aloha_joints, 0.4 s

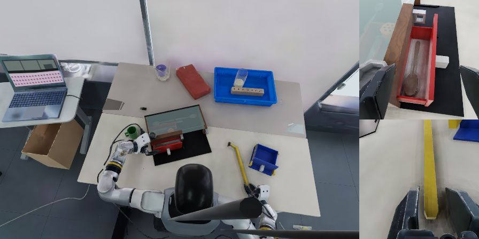R joints 47 -45 -14 1 55 -9 43, 139 -292 13, 83 32 -45, 21 -94 -28, 26. L joints -19 79 -23 2 -54 4 -56, 283 171 108, 37 -78 -50, -91 -42 -1, 67. Camera -101 41 1093, 48 2 -88, 7 -100 1
[-0.332, 1.375, -0.410, 0.043, -0.937, 0.068, -0.977, 0.81, 0.814, -0.785, -0.246, 0.017, 0.964, -0.163, 0.753, 0.31]

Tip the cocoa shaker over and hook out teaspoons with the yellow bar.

[-0.349, 1.354, -0.426, 0.067, -0.909, 0.043, -1.020, 0.82, 0.814, -0.785, -0.246, 0.017, 0.963, -0.164, 0.752, 0.31]
